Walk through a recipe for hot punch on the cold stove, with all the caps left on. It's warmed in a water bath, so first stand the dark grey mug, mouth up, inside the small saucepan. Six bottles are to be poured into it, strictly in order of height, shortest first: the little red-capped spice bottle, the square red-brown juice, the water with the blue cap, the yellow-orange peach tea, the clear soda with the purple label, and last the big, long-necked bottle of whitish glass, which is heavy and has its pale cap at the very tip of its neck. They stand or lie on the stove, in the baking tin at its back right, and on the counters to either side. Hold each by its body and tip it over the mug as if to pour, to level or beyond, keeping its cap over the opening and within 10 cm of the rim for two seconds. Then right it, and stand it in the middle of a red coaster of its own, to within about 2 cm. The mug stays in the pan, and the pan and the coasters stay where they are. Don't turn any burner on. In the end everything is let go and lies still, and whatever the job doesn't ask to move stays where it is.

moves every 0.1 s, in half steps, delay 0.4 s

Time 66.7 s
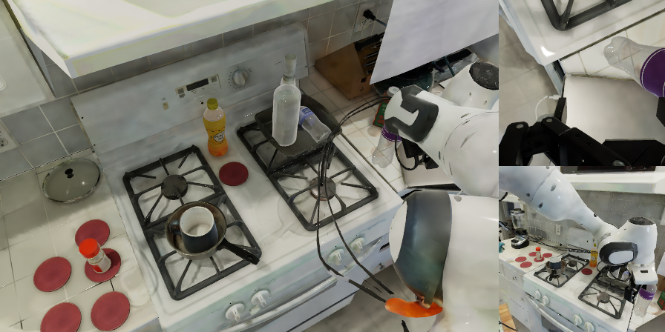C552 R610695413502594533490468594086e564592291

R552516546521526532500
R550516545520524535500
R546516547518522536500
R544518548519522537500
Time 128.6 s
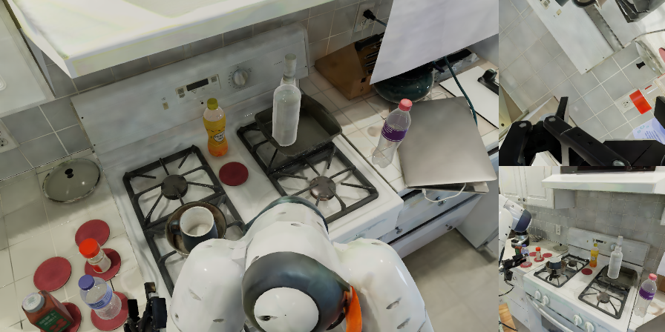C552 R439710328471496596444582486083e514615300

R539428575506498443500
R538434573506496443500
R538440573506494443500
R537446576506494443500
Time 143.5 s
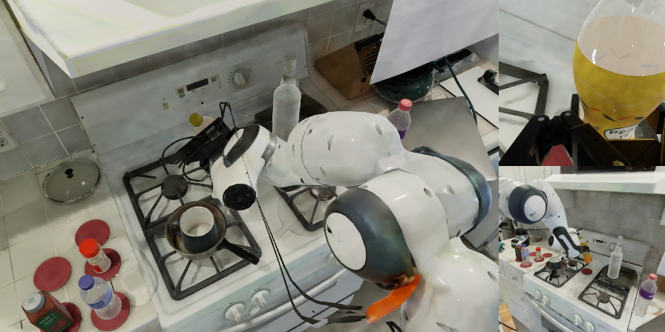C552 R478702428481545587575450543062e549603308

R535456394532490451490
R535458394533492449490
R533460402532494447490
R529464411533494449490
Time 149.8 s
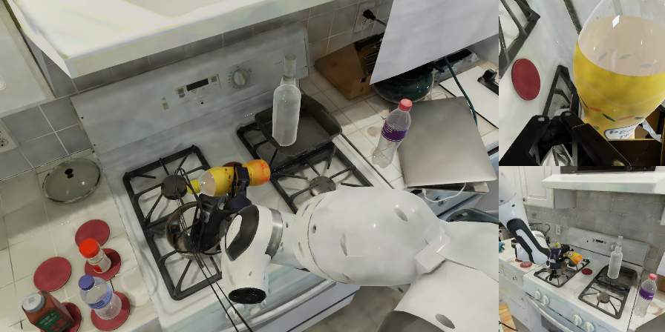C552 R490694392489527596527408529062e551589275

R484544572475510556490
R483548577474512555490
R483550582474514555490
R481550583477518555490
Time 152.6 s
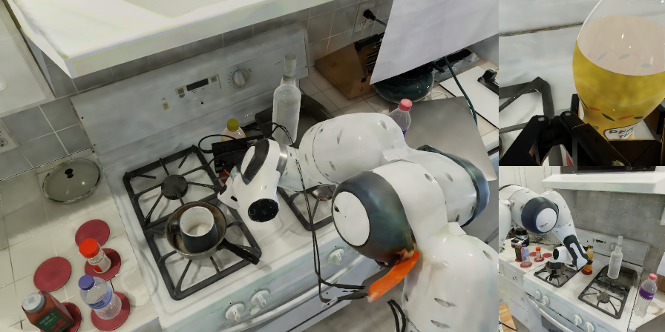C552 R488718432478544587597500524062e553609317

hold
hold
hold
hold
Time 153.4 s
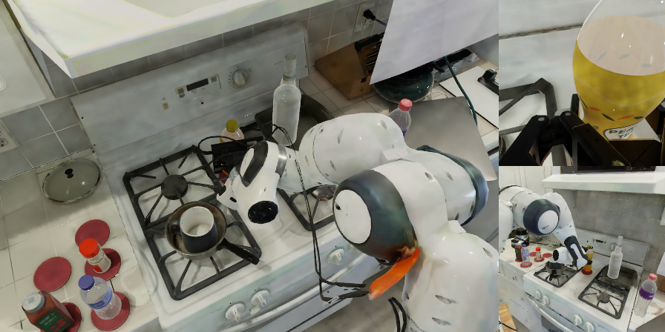C552 R486719432477543587597501525062e554610318

R503524501486500496490
R504522502486500496490
R504520502488500495490
R504516502490500494490
R504512502492500493490
R504510502493500492490
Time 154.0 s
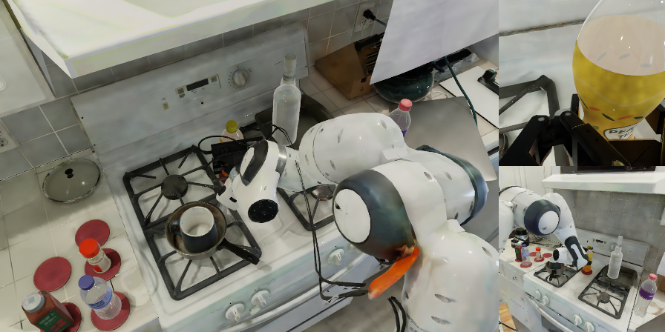C552 R486720432476545586597503525062e554610319

R504508500494500494490
R504508500494500494524
R503508501496500493524
R500504500497498495524
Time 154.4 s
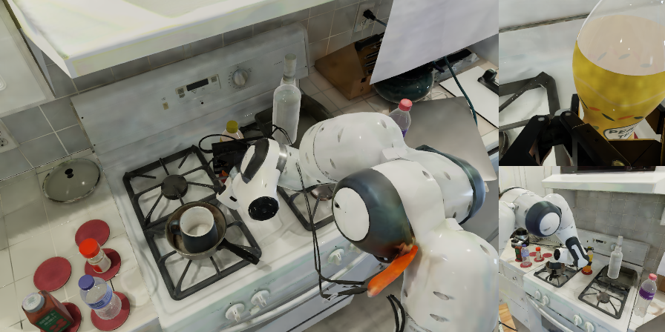C552 R486721432476547585597504525062e554611319

R497504499499498498518
R495502499500498500510
R497502499
hold
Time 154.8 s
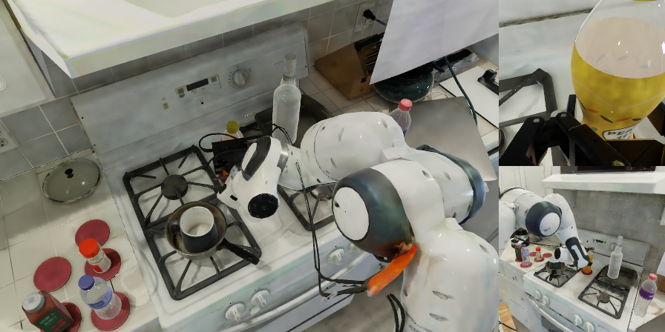C552 R487722432477549584597502525072e554611320

hold
hold
hold
hold
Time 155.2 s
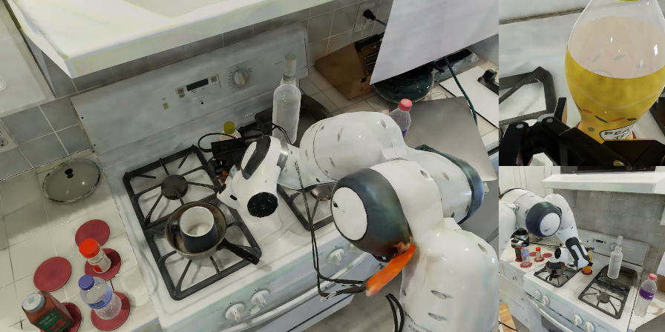C552 R486722432477550584597502525086e554611320

hold
R504490486
R506482471
R513468446
R522452422
R525442411
R546438415500510500500
R567440424498518501500
R591448442497526502500e522438415
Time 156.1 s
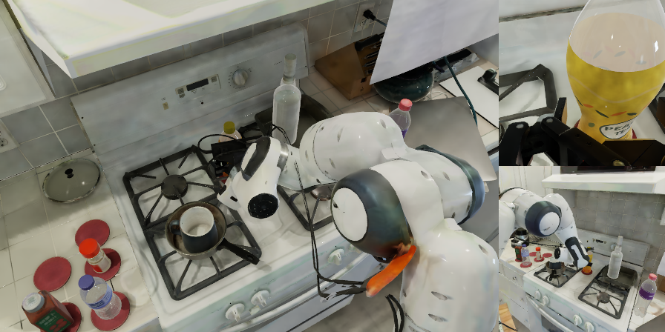C552 R487722430477550583597501526086e553610318

R610456454496528500500e524446421
R620462464496530500500
R623468468497530499500
R618470473497528499500
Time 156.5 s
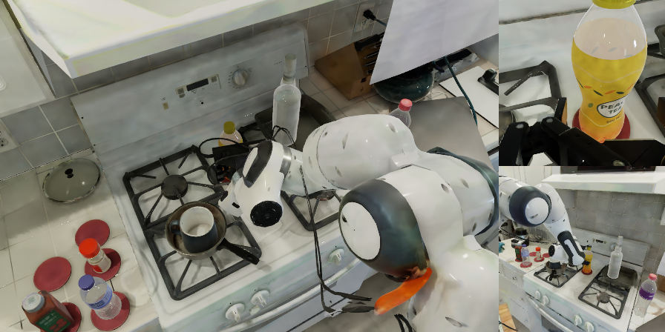C552 R491715421480551584597502522086e554602309

R617470474496528498500
R616470476496528498500
R617470478496526498500
R615472479498526497500
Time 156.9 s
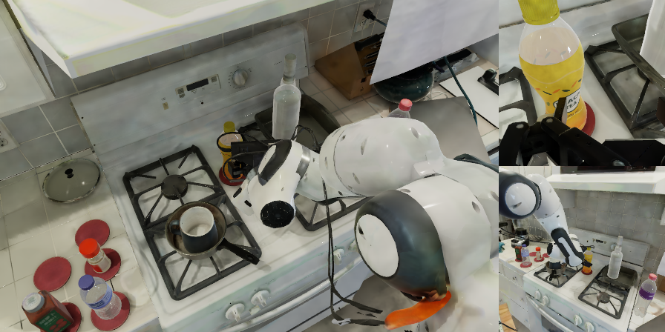C552 R504711420489552585599503511086e557598303

R616472481498526497500
R615474479498526497500
R613474480498526497500
R612474481496526498500
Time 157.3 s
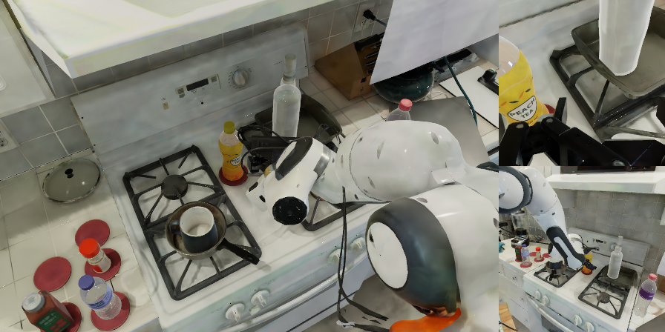C552 R519708420499553585600504498086e559595298

R612474481496526498500
R610474482496526498500
R610474482495526496500
R608474483495526496500
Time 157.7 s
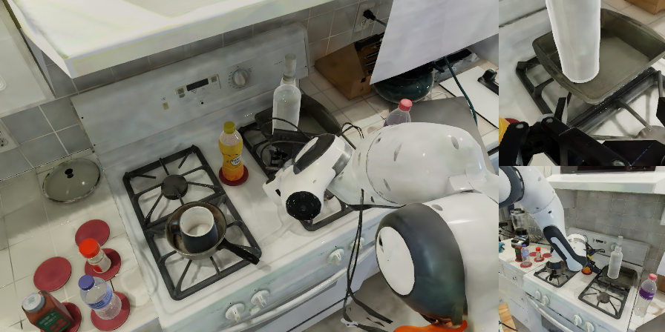C552 R535705420510553584599504486086e561593294

R608474483495526496500
R608474486495526496500
R608474486495526496500
R606474487495524496500
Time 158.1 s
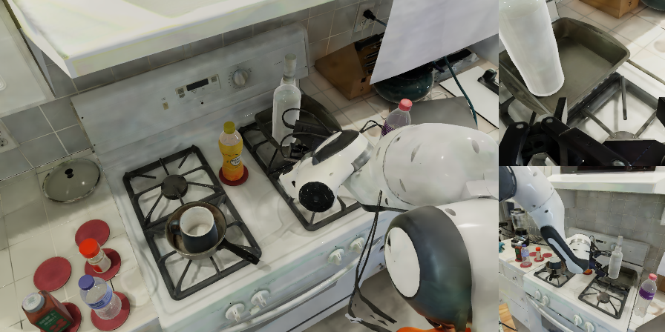C552 R550702421520554582596504474086e562592291

R606474491495526496500
R605474494495526496500
R601476499497526495500
R577482497498520497500
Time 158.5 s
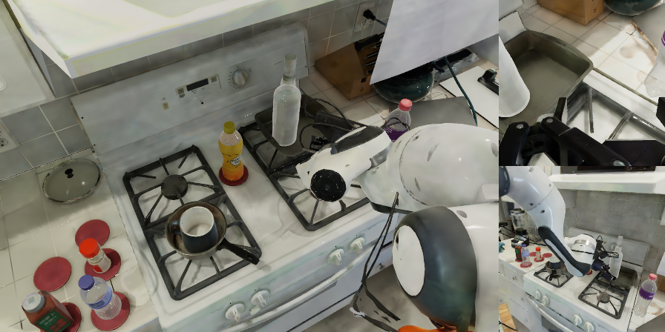C552 R564699422530554578592503462086e564591289

R569486499497518495500
R563492500497518495500
R561494501497518495500
R555498503497516495500
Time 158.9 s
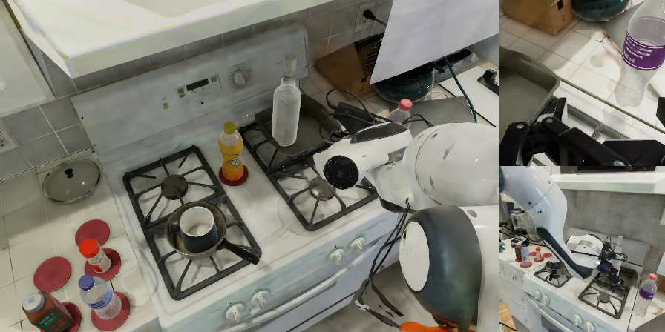C552 R580695423540555573587502451086e566591288

R549502501497514495500
R543506503495512496500
R532508500495510496500
R531510501495510496500
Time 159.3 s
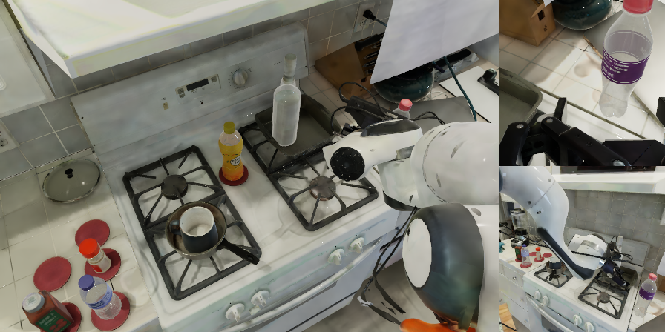C552 R586693424545554571584502445086e567591288

R529510502496510498500
R529510502496510498500
R529512502496510498500
R527514503495510496500
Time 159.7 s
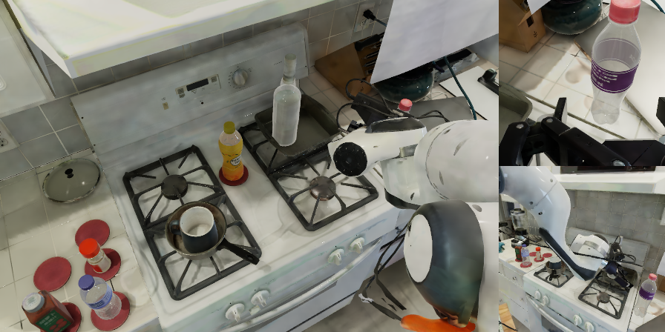C552 R590692425548554569582501442086e567591289

R523512500495508496500
R520512498495506496500
R517510497496506498500
R516508495496506498500
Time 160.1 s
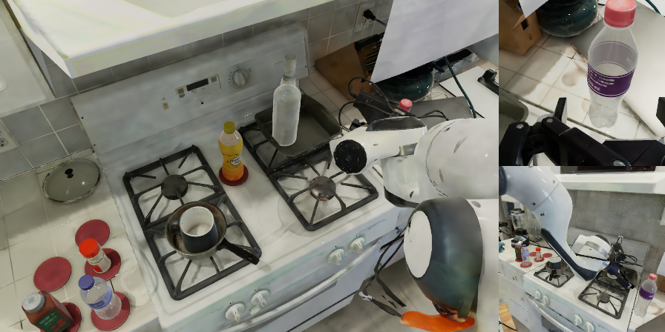C552 R592693426550554568580502440086e568592290

R515506494496504498500
R515506494496504498500
R512506493496504498500
R507506496
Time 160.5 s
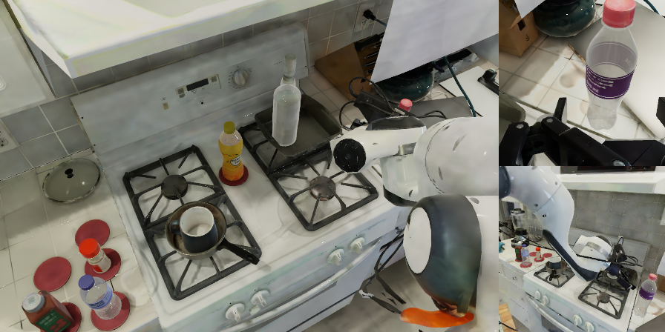C552 R593693427551554567579501439086e568592292

R501504497
R496502498
hold
hold
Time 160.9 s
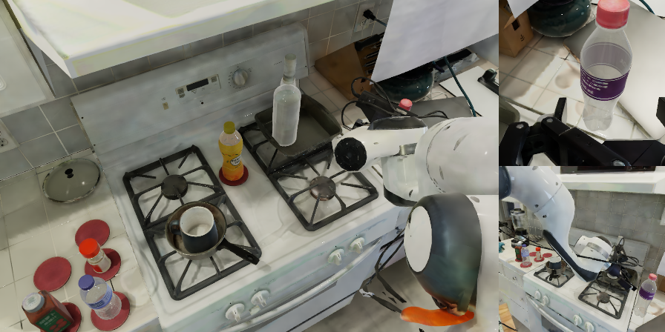C552 R595694426552554566578500438086e568592292

hold
hold
R516516516
R531532537
